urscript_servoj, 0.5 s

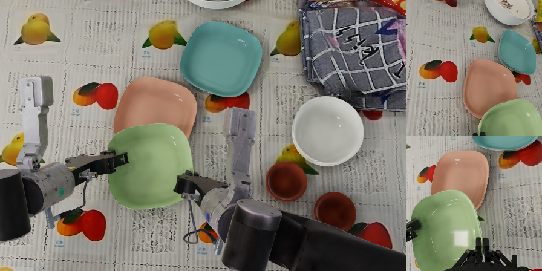R joints 36 34 -69 -119 110 5 -71, 359 8 80, 47 32 -82, -5 -92 -39, 4. L joints -4 44 22 -118 -103 44 49, 391 151 83, 48 -36 -80, -5 -92 39, 4. Camera 172 -17 981, 28 1 -96, 3 -100 0
servoj([0.6338, 0.5920, -1.2085, -2.0718, 1.9267, 0.0879, -1.2364]) # right
rq_move(242) # right
servoj([-0.0617, 0.7663, 0.3848, -2.0671, -1.7957, 0.7624, 0.8480]) # left
rq_move(242) # left

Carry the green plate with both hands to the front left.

servoj([0.5863, 0.4532, -1.4028, -2.1001, 1.7476, -0.2159, -1.3907]) # right
rq_move(255) # right
servoj([0.0965, 0.9354, 0.3183, -2.0789, -1.6551, 0.7940, 0.5262]) # left
rq_move(255) # left
